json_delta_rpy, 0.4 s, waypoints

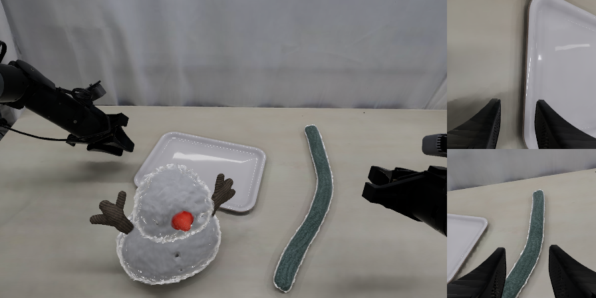R 328 -261 171, 90 15 -42, 9 -98 -16, 33. L 501 206 58, 23 -55 -80, -20 -83 52, 27. Camera 5 -2 498, 75 -2 -66, 1 -100 3

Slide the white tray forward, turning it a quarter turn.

{"right": {"position": {"x": -1.0, "y": -7.0, "z": -1.5}, "rotation": {"roll": 0.9, "pitch": 1.5, "yaw": -2.0}, "grip": 0.34}, "left": {"position": {"x": 10.4, "y": -6.9, "z": 10.0}, "rotation": {"roll": -1.5, "pitch": 0.5, "yaw": -0.8}, "grip": 0.26}}
